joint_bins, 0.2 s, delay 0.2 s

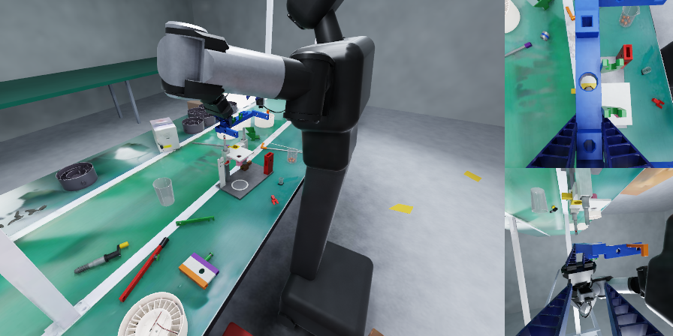R joints -48 -61 32 -68 -145 91 0, 360 -143 323, -19 93 -30, -98 -18 7, 41. L joints -93 76 -80 -110 -59 -58 -41, 342 85 281, -6 -52 -85, -99 13 -1, 28. Camera -163 769 644, 41 -72 -56, -87 -50 0

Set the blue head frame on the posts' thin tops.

128 128 128 128 128 128 128 104 129 125 127 131 127 128 129 0
